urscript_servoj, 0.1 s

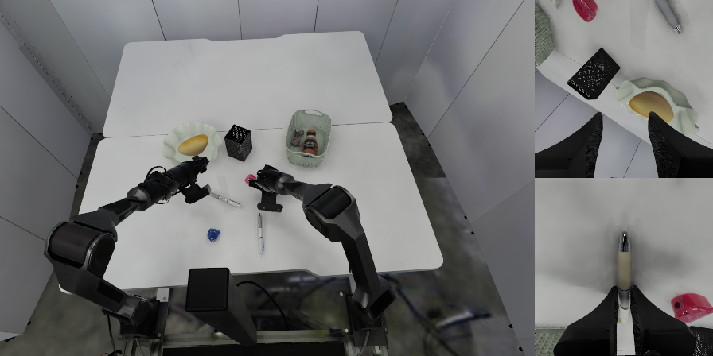R joints 37 128 -84 -26 37 -116, 405 -63 15, 37 -5 -93, 12 99 0, 10. L joints -20 94 -52 19 2 119, 417 170 151, 72 -23 -66, -19 84 -50, 46. Camera -124 -49 963, 52 0 -86, -2 -100 -1
servoj([0.6537, 2.2333, -1.4618, -0.4615, 0.6512, -2.0279]) # right
rq_move(229) # right
servoj([-0.3418, 1.6379, -0.9081, 0.3260, 0.0380, 2.0835]) # left
rq_move(136) # left

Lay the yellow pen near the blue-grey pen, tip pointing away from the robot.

servoj([0.6510, 2.2298, -1.4564, -0.4581, 0.6555, -2.0335]) # right
rq_move(255) # right
rq_move(135) # left
